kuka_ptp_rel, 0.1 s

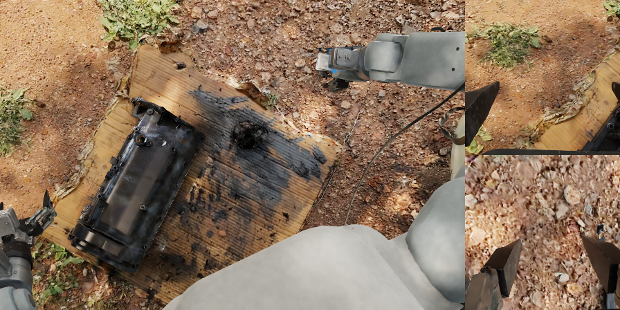R joints 2 29 -92 78 48 -10 -9, 422 -391 97, 31 14 -94, 84 -50 20, 59. L joints 96 -59 -47 -103 -27 21 18, 408 387 234, 79 -15 -60, -16 -99 4, 101. Camera 124 9 1341, 16 -7 -98, -41 -91 0

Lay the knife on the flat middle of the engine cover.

R: PTP_REL {A1 -0.34, A2 1.09, A3 -0.45, A4 -4.80, A5 -0.54, A6 2.35, A7 -2.52}
R: GRIP(42.3)
